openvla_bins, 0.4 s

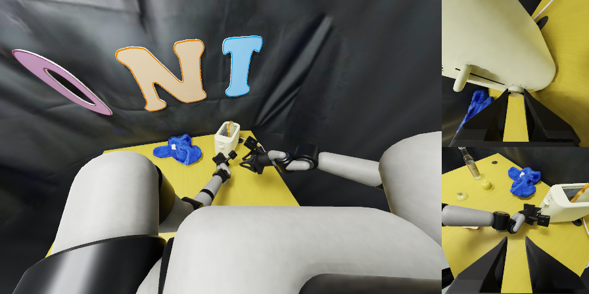R 101 68 559, -68 19 71, 47 -64 61, 32. L 0 53 841, -2 -45 89, 60 71 37, 27. Base. Camera 688, 0 -70 -72

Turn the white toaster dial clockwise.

128 128 128 128 128 128 95 127 129 128 128 127 129 57 128 128 128
